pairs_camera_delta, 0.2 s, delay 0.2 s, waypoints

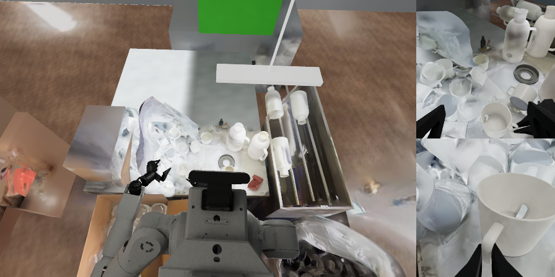R -140 282 1464, -83 -29 48, 51 -76 41, 9. L -257 156 1236, 58 -49 65, 79 54 -29, 83. Camera 1521, 0 -47 -88

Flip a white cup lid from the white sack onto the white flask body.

R: position x=+2 y=-15 z=-28 rotation rx=+0.2 ry=-0.7 rz=+0.0 grip=-9 | L: position x=-3 y=-1 z=+0 rotation rx=-0.1 ry=+0.1 rz=+0.9 grip=+1
